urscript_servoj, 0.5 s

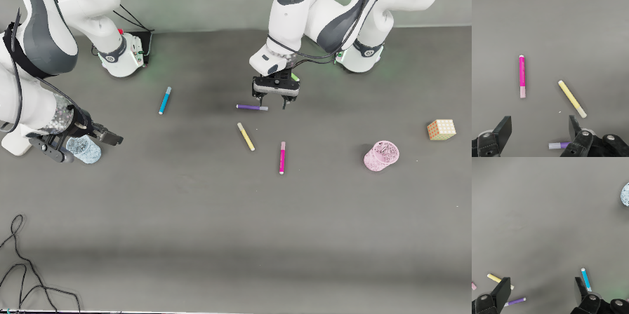R joints 15 0 -4 -110 14 103 41, 495 -354 334, -19 20 -96, -52 -85 -8, 74. L joints -12 -7 -38 -134 5 139 -46, 359 119 254, 23 -5 -97, -13 -99 2, 68. Camera 832 34 1057, -34 -4 -94, -1 100 -4
servoj([0.2661, 0.0044, -0.0611, -1.9232, 0.2401, 1.7898, 0.7076]) # right
rq_move(33) # right
servoj([-0.2065, -0.1288, -0.6623, -2.3354, 0.0872, 2.4246, -0.8039]) # left
rq_move(51) # left

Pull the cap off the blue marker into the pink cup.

servoj([0.2832, 0.0026, -0.0437, -1.9698, 0.2982, 1.8378, 0.8154]) # right
rq_move(50) # right
servoj([-0.2408, 0.0179, -0.7607, -2.2799, 0.3448, 2.4829, -1.1200]) # left
rq_move(69) # left
